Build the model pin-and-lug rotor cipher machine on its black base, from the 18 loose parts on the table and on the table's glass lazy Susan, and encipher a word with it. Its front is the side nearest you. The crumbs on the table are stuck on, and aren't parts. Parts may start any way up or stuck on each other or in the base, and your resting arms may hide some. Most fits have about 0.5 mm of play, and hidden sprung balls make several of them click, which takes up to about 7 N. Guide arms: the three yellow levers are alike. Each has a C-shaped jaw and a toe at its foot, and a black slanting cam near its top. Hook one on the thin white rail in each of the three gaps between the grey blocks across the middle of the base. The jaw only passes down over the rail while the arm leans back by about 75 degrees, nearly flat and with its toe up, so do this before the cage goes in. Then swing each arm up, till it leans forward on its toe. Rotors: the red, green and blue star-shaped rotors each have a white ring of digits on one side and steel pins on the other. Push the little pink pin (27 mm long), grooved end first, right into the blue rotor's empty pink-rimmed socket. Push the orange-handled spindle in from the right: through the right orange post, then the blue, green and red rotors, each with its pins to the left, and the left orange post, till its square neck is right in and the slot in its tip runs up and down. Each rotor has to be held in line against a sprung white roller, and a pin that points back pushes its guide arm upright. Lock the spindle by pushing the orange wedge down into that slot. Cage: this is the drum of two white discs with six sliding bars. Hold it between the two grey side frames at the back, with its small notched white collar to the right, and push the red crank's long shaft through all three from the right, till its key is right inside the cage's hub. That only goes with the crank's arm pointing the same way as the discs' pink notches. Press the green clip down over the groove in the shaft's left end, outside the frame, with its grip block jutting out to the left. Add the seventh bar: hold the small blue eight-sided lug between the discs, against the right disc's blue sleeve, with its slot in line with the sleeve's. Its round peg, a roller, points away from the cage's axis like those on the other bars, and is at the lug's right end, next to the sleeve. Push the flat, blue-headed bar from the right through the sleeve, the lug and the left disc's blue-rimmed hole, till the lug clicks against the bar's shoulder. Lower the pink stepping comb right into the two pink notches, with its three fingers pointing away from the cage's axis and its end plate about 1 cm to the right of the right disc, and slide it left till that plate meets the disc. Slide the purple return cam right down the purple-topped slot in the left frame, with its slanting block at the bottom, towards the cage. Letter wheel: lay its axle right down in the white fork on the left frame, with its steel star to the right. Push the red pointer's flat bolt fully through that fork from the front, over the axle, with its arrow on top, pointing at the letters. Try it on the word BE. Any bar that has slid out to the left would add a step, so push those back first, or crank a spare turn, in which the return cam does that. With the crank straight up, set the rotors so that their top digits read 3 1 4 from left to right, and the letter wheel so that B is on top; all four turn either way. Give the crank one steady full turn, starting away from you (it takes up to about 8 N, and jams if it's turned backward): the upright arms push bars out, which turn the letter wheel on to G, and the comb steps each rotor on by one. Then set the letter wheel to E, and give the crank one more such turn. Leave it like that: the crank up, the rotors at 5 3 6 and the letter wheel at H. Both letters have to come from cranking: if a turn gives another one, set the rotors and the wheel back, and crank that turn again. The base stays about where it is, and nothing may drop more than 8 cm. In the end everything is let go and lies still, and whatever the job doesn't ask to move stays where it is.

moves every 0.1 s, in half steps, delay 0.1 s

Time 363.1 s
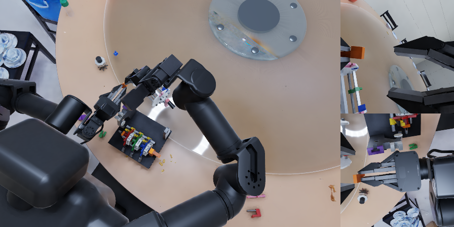C573 R468676330444582516438446557043e546646253 L456692338544521587573548452009e353677316

R489498514504492495500
R494500510504494495500
R496500509502494495500
R495500507502494495500
R493500508
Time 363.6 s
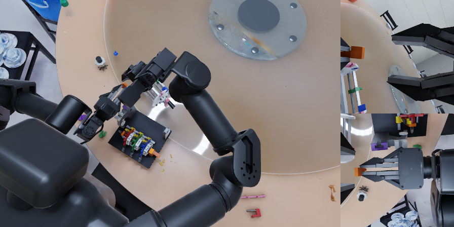C573 R466675333447583515433447552043e544645258 L456692338544521587573548452009e353677316

R495500507503496496500
R497500506
hold
hold
R502504499
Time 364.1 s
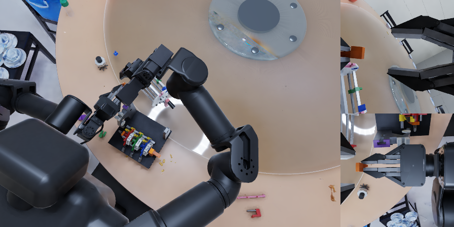C573 R465674334447584516431447550043e542644260 L456692338544521587573548452009e353677316

R502504499
hold
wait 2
R490520503500500500487
R482534505500500500487
R479536502498500501490
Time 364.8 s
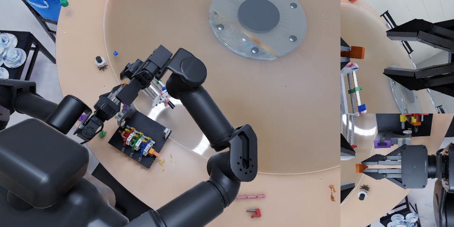C573 R463679335448584516430448549032e541646260 L456692338544521587573548452009e353677316

R486528503
R488522504
R488518504
R490514503
R492512502
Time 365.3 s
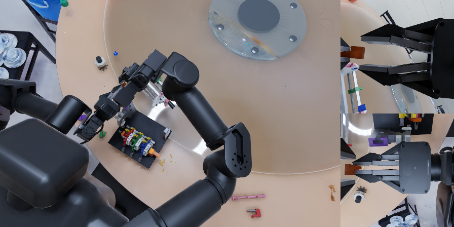C573 R460683336448584515430448550031e539648261 L456692338544521587573548452009e353677316

R492510502
R492510502
R495510503
R495510503
R495506503
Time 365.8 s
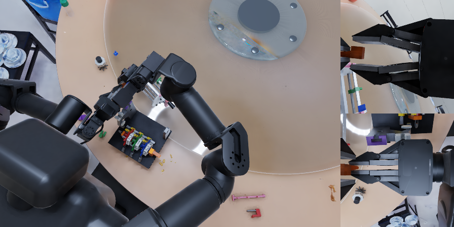C573 R459685336448584515431448550031e539649262 L456692338544521587573548452009e353677316

R496502500498500501469
R498500501498500501469
R500500500500500500480
R500500500500500500483
R500500500500500500483
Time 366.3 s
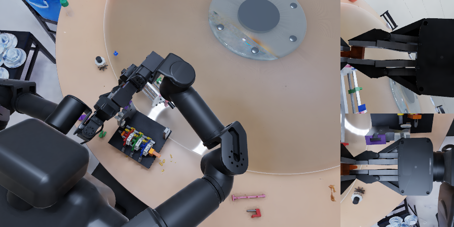C573 R458686336448584515430448550017e538649262 L456692338544521587573548452009e353677316

R500500500500500500483
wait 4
L498500501500500500514
L498500501500500500512
L500500500500500500510
hold
hold
hold
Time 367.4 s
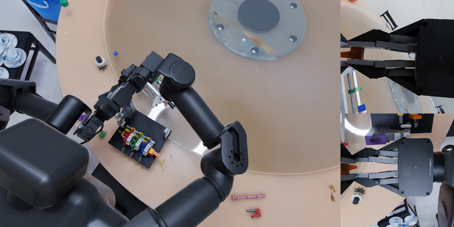C573 R458686336448584515430448550017e538649262 L456691338544521587573548452020e352677315

hold
L494498488
L489494479
L487496475e490518467
L493498486e490522463
L494502488
L494498488
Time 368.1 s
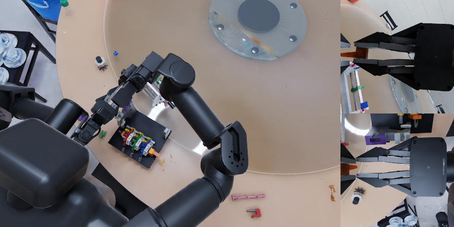C573 R458686336448584515430448550017e538649262 L453690333544521587573548452020e351680310

L494496488e493516470
L494498488e491520462
L491500487
L494498488
L495498491e496514471
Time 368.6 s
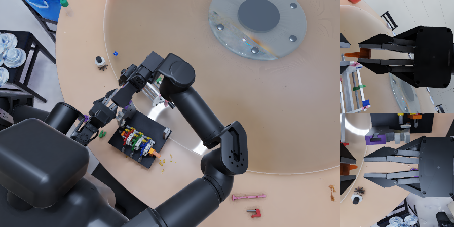C573 R458686336448584515430448550017e538649262 L452690331544521587573548452020e349682304

L498500496e497514472
L498502496
hold
hold
hold
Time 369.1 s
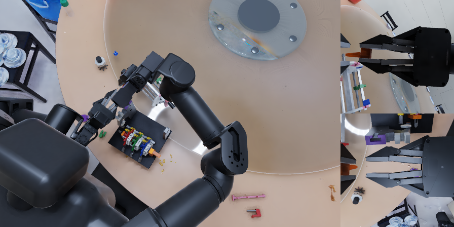C573 R458686336448584515430448550017e538649262 L452690330544521587573548452020e345679303

hold
L484500495488510499500
L467500488478520500500
L453498495475522499500
L452498498475524499500e405352534
L445500503476524501500
L442502505474524502500
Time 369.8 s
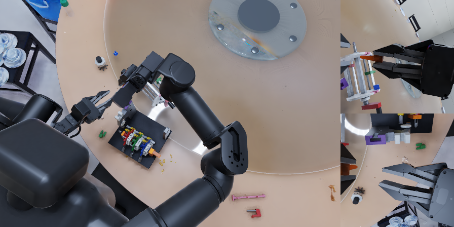C573 R458686336448584515430448550017e538649262 L442690328561539569562532428020e332650310

L438508507475526504500
L433512510476526506500
L428516513474524507500
L426516518474524507500
L425514521475522504500
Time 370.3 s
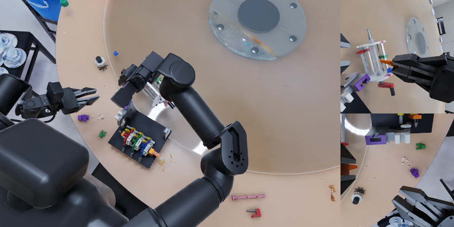C573 R458686336448584515430448550017e538649262 L428691329575553540541510410020e335600319

L424512523477522503500
L429512523475522504500
L431512522475522504500
L434512521477524503500
L438512519476524501500
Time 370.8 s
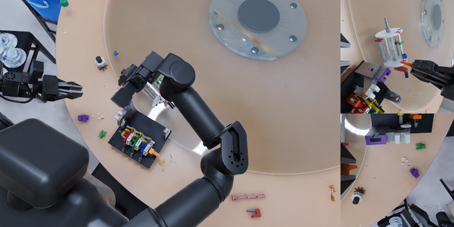C573 R458686336448584515430448550017e538649262 L412693333580559509520487403020e343586318

L464508512486512503500
L470510511486512503500
L470508507479518499500
L469510514487514500500
L477508507487514500500
